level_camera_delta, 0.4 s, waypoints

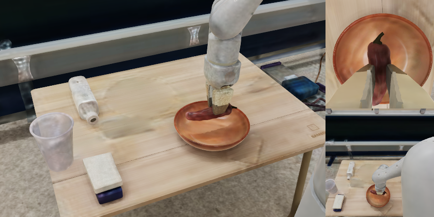R 146 581 811, -2 100 1, 33 1 -94, 26. Camera 665, 0 58 82, 100 0 0

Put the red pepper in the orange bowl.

R498547494499499499474
